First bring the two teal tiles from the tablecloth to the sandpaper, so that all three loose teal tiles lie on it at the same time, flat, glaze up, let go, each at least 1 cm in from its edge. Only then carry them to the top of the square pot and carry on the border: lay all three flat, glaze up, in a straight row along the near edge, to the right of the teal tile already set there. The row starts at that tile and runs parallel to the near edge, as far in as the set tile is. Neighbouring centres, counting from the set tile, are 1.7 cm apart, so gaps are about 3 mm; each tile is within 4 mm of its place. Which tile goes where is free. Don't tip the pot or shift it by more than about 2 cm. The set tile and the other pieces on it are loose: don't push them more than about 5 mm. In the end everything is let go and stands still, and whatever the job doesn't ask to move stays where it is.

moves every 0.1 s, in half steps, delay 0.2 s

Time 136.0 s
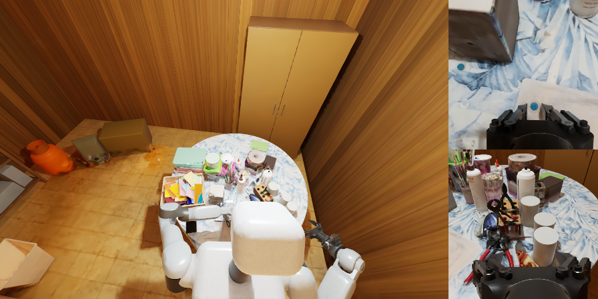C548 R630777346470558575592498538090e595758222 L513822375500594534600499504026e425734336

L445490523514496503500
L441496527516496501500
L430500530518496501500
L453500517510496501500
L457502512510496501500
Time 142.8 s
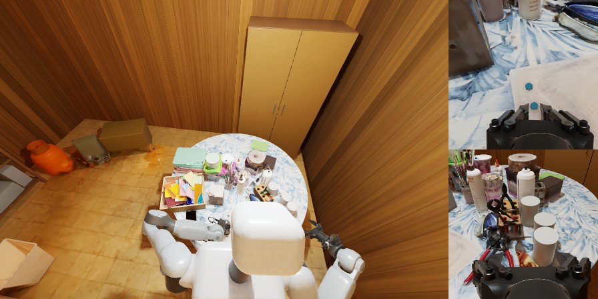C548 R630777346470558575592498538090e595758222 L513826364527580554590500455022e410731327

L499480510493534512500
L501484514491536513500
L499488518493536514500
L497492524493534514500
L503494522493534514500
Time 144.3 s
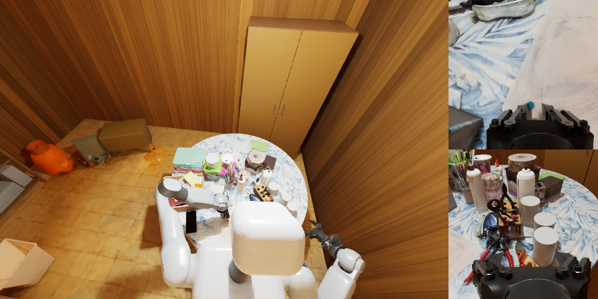C548 R630777346470558575592498538090e595758222 L515823371525597507522501402027e430693353

L495500518500510506500
L492502508
hold
hold
hold
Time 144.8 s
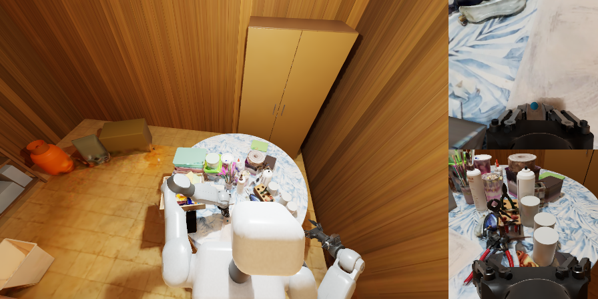C548 R630777346470558575592498538090e595758222 L514824373521598502511500401027e440687356

hold
L498506502
L498512502
L498514500
L500514498e524490507
L500510500e528484506
L496506504
L496504504502500500473
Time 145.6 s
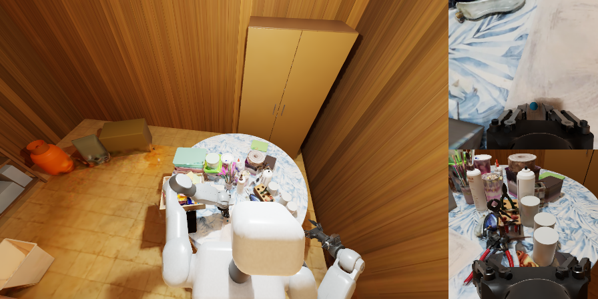C548 R630777346470558575592498538090e595758222 L515826372521598501511499401027e442687357

L496502504502498500473
L496502504502498502482
L498502500500500500489
L500502498500500500489
L500502498500500500489
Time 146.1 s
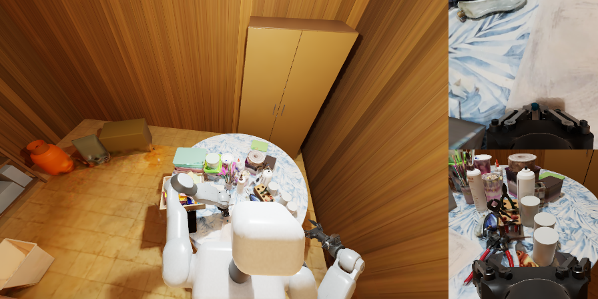C548 R630777346470558575592498538090e595758222 L514826373521598503511500401012e444686357

L500490498
L500478498
L490450505
L485430511500504500490e489430491
L467416522500506500490e481414483
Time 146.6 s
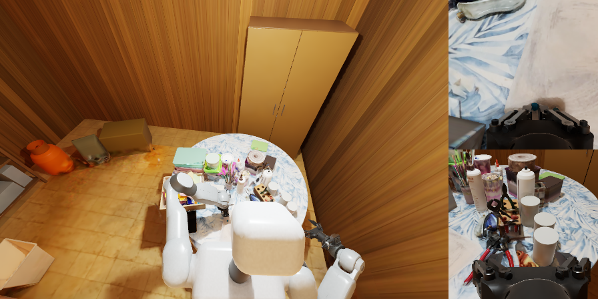C548 R630777346470558575592498538090e595758222 L513823372521598502511500401012e442681356

L451412525500508500490
L440414531502506500490
L440414531502508500490
L440416529502508500490
L438416533502506500490e474424459
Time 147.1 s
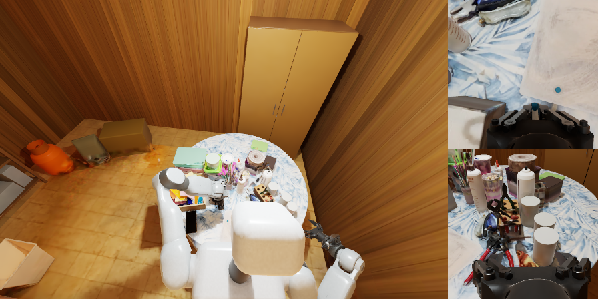C548 R630777346470558575592498538090e595758222 L502802378521598500505499400012e435664350

L444422543500506500490e486436465
L447426559502508502490
L469460562
L491490549
L502508528
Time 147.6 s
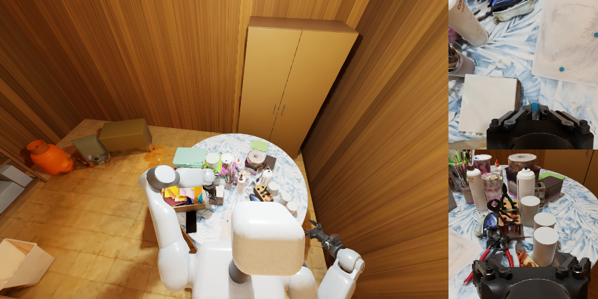C548 R630777346470558575592498538090e595758222 L489785389521598500499500400012e431652344

L501506522
L501502520
L501502518
L503502516
L503508510
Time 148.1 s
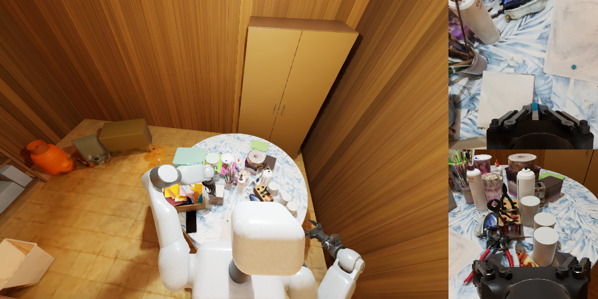C548 R630777346470558575592498538090e595758222 L489786394521598500499500400012e433653345

L502512504
L502510500
L502504502
hold
hold
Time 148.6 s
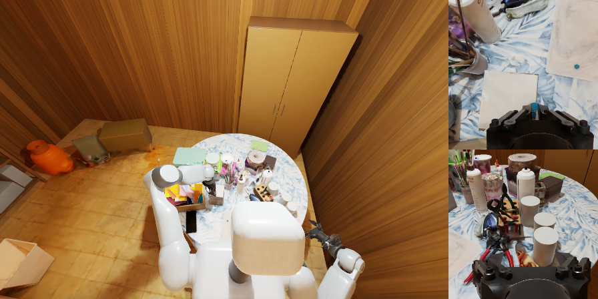C548 R630777346470558575592498538090e595758222 L489788395521598499499499400012e433654347

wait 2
L502500504
L502502504
L502504502
L502506500
L502506500
L502506500
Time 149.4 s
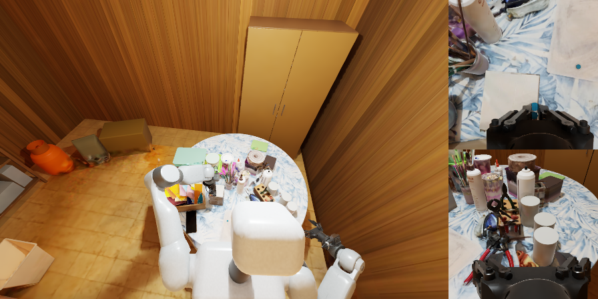C548 R630777346470558575592498538090e595758222 L490789396521598500499500400012e434655347

L500504502
L500502502e492510500
L500502500500500500514e492508500
L502500498498500498510
L500500500498500498508
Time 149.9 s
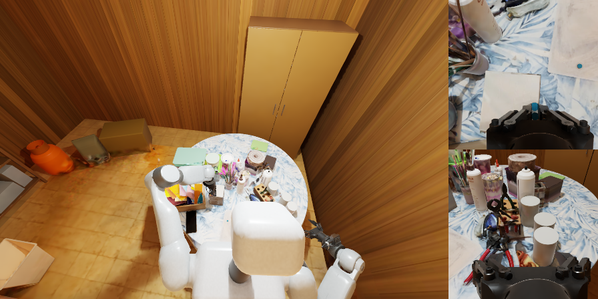C548 R630777346470558575592498538090e595758222 L490790396521598500499500400013e434656347

hold
hold
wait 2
L500488498500500500506
L500474498500500500506
L498470470
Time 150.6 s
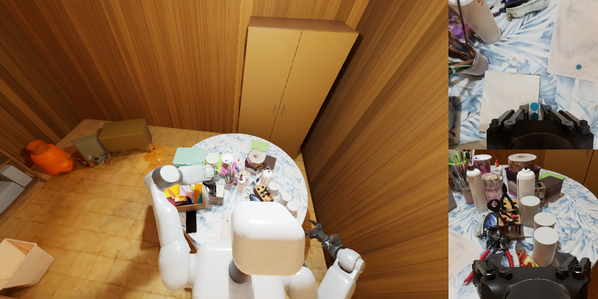C548 R630777346470558575592498538090e595758222 L490790396521598499499499400022e432656347

L499476442
L499488446
L511514453500504500500
L522534455
L529544440498504500500
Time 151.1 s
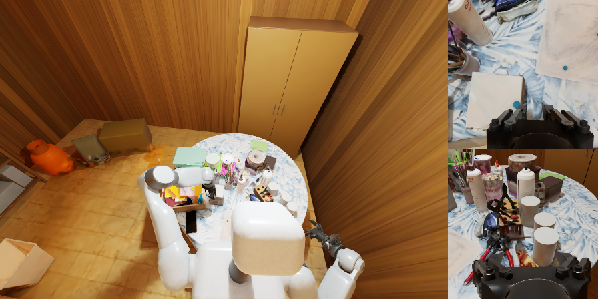C548 R630777346470558575592498538090e595758222 L490786388521598500498501400026e429653344

L535548448
L540550456498504500500
L540554458498506500500
L540554462
L540554462
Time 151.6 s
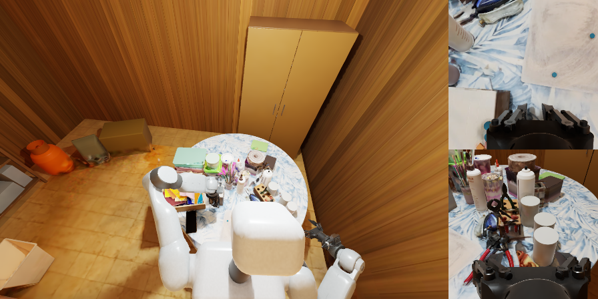C548 R630777346470558575592498538090e595758222 L498798376521598499496500400026e433659348

L542554462500504500500
L540556462e537540524
L536552464
L529544472498504500500
L523536481
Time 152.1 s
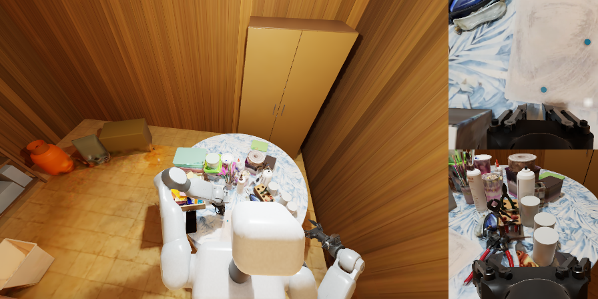C548 R630777346470558575592498538090e595758222 L506810368521598499494500400026e439668353

L516518493
L510518493
L508520498
L508524494
L506518498
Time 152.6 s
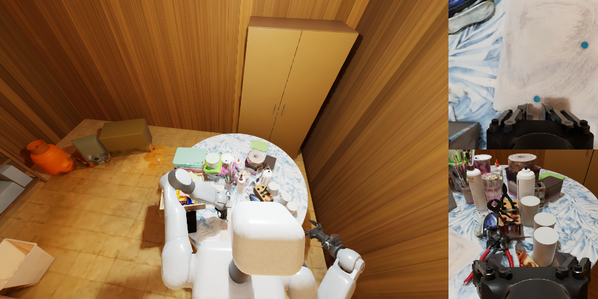C548 R630777346470558575592498538090e595758222 L510818364521598497492499400026e443674356

L506516498
L506514498
L506514498
L506514498
L504512498e496516500
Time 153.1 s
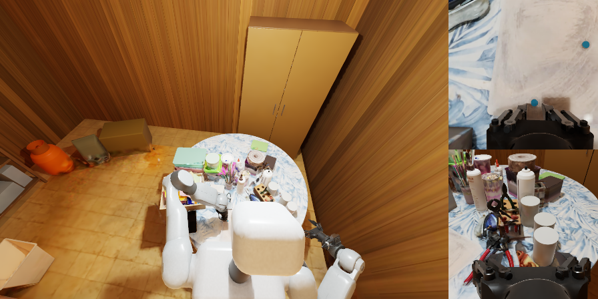C548 R630777346470558575592498538090e595758222 L512822363521598497492499400026e445678357

L502506500e494512500
hold
hold
hold
hold
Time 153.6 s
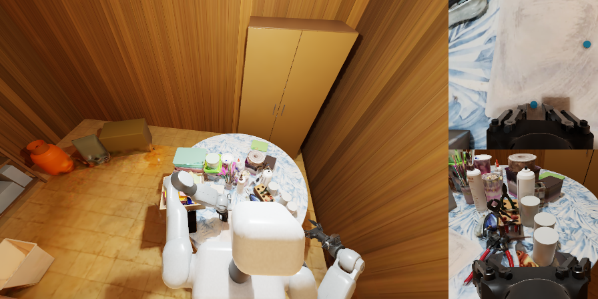C548 R630777346470558575592498538090e595758222 L512824363521598498492499400026e445680357

L500506502
L502512504
L502514502
L502512500
L500510498
L500506498
L500504500502502500474
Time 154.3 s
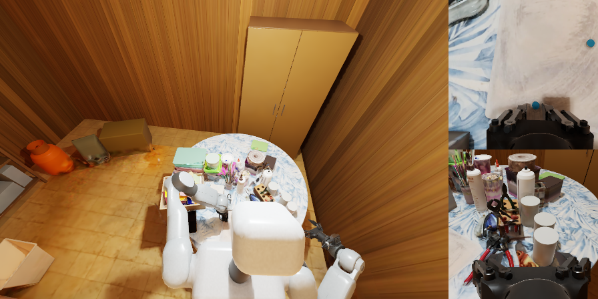C548 R630777346470558575592498538090e595758222 L512826364521598498493499400026e445682357

L500502500502502500474
L500502498500502500483
L502500496500502500490
L502500498500500500490
L502500500500500500490
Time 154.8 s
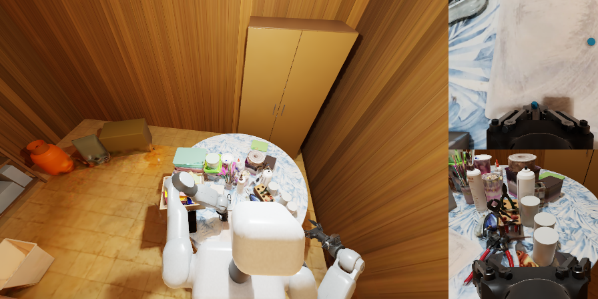C548 R630777346470558575592498538090e595758222 L512826364521598498492500400011e445682357

L500488500
L500476500
L492450508
L487432517e467452486
L474418535e459438478
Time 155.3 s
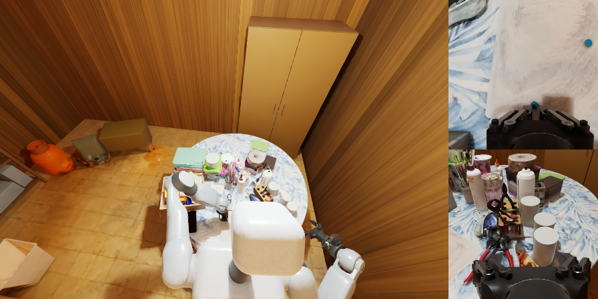C548 R630777346470558575592498538090e595758222 L512822363521598497491499400011e444678356

L464414542
L457412552
L451414553
L451416555
L451416559
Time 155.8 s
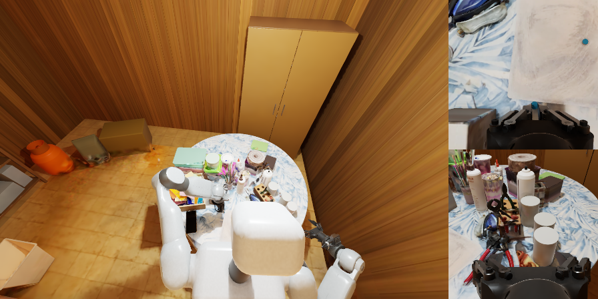C548 R630777346470558575592498538090e595758222 L504804372521598497491499400011e436664351

L458424570
L462430580
L478464569
L493492552
L500508530
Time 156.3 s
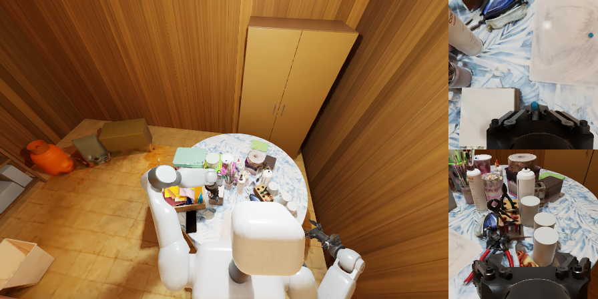C548 R630777346470558575592498538090e595758222 L493785389521598498491500400011e432654345

L501508522
L501506520
L501504516
L501504516
L501508510
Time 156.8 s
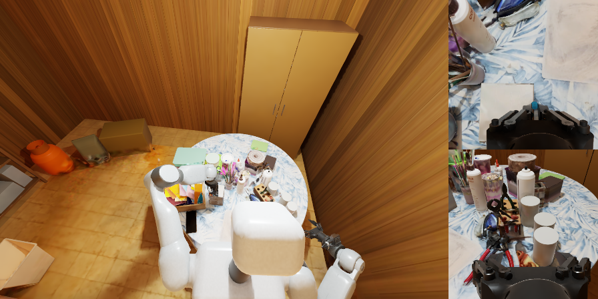C548 R630777346470558575592498538090e595758222 L493786394521598498492500400011e434655347

L502514502
L502512500
L502506502e492512502
L500500502e490508501
hold
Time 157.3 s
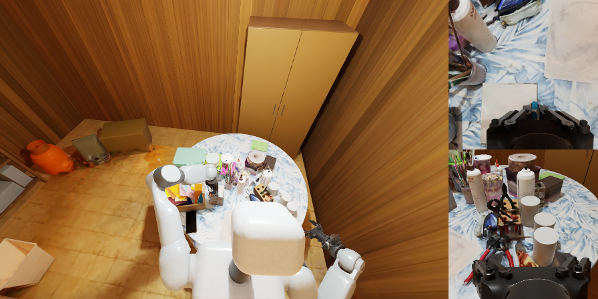C548 R630777346470558575592498538090e595758222 L493789395521598498491500400011e434657348

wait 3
L500502500
L500506500
L500508500
L500506502
L500504504
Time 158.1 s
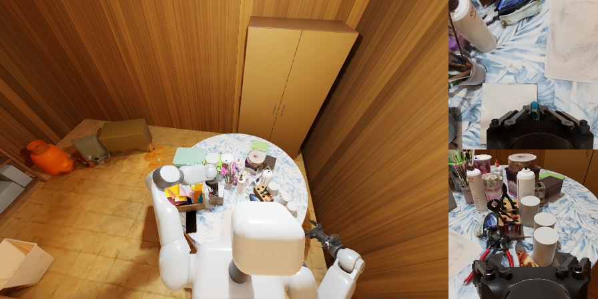C548 R630777346470558575592498538090e595758222 L494789395521598498492499400011e433658348

L500504504
L500502502500500500514
L500502502500500500511
L500500502500500500509
hold
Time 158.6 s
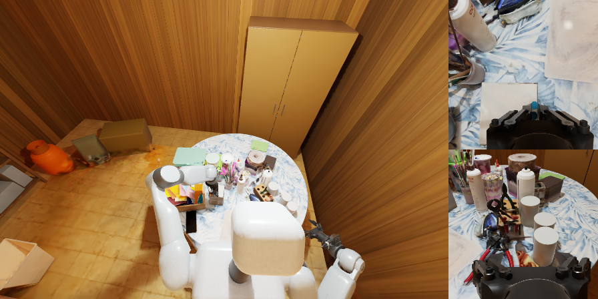C548 R630777346470558575592498538090e595758222 L493790395521598498492499400020e433659348

hold
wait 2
L500488498500500500506
L500474498500500500506
L498472470
L497480442
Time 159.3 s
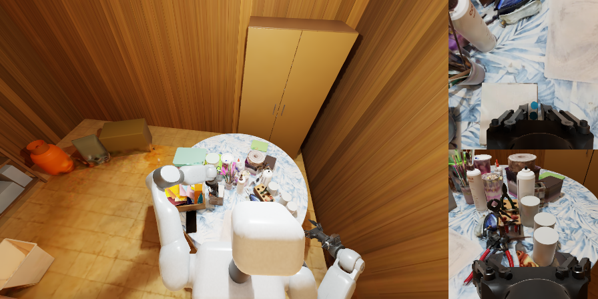C548 R630777346470558575592498538090e595758222 L494788395521598497491499400026e433658348

L499490440
L515506443
L527520444
L536526434
L524518455
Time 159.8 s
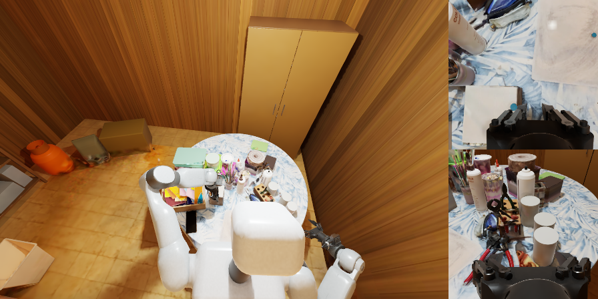C548 R630777346470558575592498538090e595758222 L496787383521598499492500400027e430654345

L528520460
L538528460
L549534443e543506520
L532522460e541494512
L526522465
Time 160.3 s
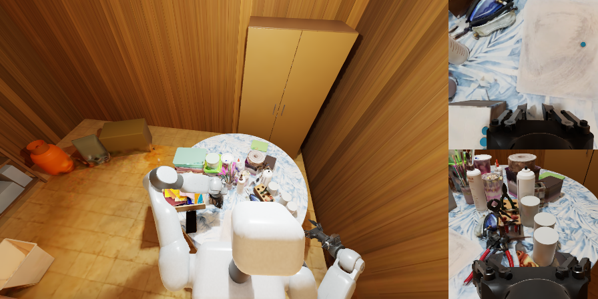C548 R630777346470558575592498538090e595758222 L505794371522598498493500400027e433658348

L532528464
L547534445
L530522462
L530522464e535510512
L538528462e543516516
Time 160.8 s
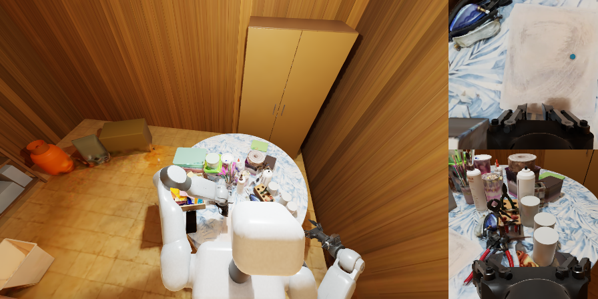C548 R630777346470558575592498538090e595758222 L513800362521598497492499400027e441661352

L545536443
L528522462
L530522464
L538528462
L547534445
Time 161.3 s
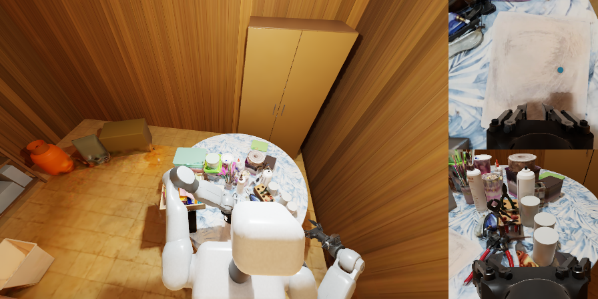C548 R630777346470558575592498538090e595758222 L521806354521598498492500400027e449667355

L530522464
L528522466
L532528466
L538530458
L530524468
